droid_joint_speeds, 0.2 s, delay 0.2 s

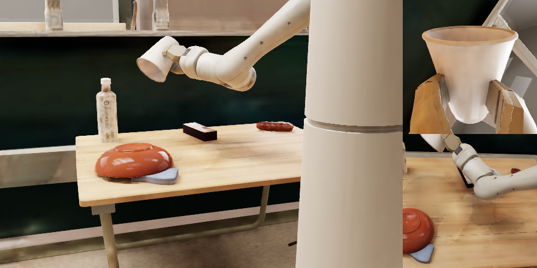R joints 3 54 40 93 -5 -55 -156, 774 103 275, 86 50 11, -41 54 73, 78. Camera -490 403 345, 92 -30 -24, -31 -95 0

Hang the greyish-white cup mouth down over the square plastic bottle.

[0.48, 0.01, -0.43, -0.32, -0.08, 0.24, -0.72, 0.74]
